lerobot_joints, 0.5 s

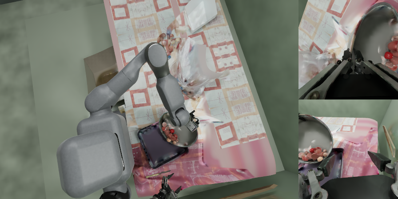R joints -131 59 71 136 38 -20 -17, 302 -330 254, 78 23 -58, 30 -95 2, 88. L joints -44 -65 92 -108 -109 40 -34, 503 19 243, 44 -14 -89, -80 -52 -31, 7. Camera 210 59 1336, 4 15 -99, 97 -23 0
{"right_j1.pos": -131.2, "right_j2.pos": 59.3, "right_j3.pos": 71.1, "right_j4.pos": 135.9, "right_j5.pos": 38.2, "right_j6.pos": -19.8, "right_j7.pos": -17.4, "right_grip.pos": 100, "left_j1.pos": -44.2, "left_j2.pos": -65.3, "left_j3.pos": 91.5, "left_j4.pos": -107.9, "left_j5.pos": -108.9, "left_j6.pos": 40.1, "left_j7.pos": -33.9, "left_grip.pos": 8}

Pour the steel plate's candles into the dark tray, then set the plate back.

{"right_j1.pos": -131.2, "right_j2.pos": 59.3, "right_j3.pos": 71.1, "right_j4.pos": 135.9, "right_j5.pos": 38.2, "right_j6.pos": -19.8, "right_j7.pos": -17.4, "right_grip.pos": 100, "left_j1.pos": -50.8, "left_j2.pos": -74.4, "left_j3.pos": 94.4, "left_j4.pos": -112.8, "left_j5.pos": -103.8, "left_j6.pos": 36.0, "left_j7.pos": -37.1, "left_grip.pos": 0}
